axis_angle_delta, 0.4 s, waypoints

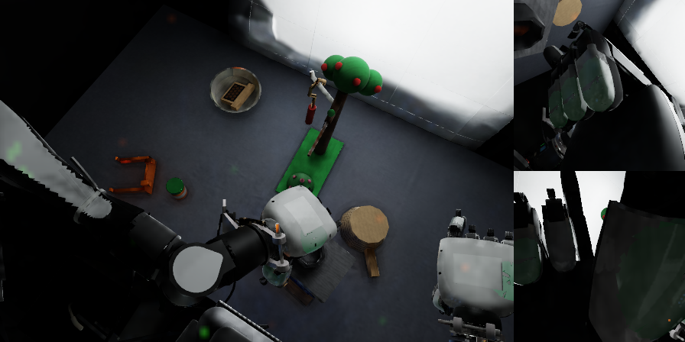R 408 -222 198, 42 22 -88, -84 -28 -47, 90, tips 30 129 74, 31 14 82, 22 75 8, 38 73 -4, 53 71 -16. L 287 -10 173, -18 -52 -83, 94 -33 0, 67, tips 24 -119 81, 24 -27 84, 19 -74 16, 36 -73 4, 52 -73 -8. Camera 186 16 740, 32 19 -93, 51 -86 0

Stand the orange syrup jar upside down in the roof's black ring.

right position: 0.0 0.0 0.0; gripper: 9.5; thumb: 0.0 0.0 0.0; index: 0.0 0.0 0.0
left position: -2.4 11.9 1.3; rotation: -0.24 0.24 -0.94 16.4; gripper: 6.0; thumb: 0.0 0.1 0.0; index: 0.0 -0.1 0.0
